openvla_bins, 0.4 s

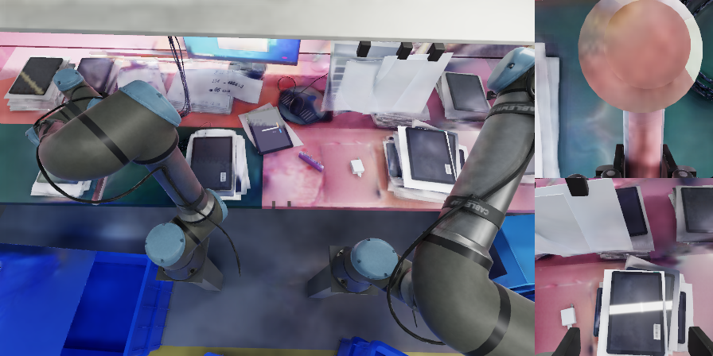R 605 -204 691, 2 -5 100, 100 9 -2, 88. L -601 -147 1080, -2 46 89, 100 6 -1, 30. Camera 1790, 2 -46 -89

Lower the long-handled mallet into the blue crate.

128 128 128 128 128 128 255 123 143 105 128 127 127 0
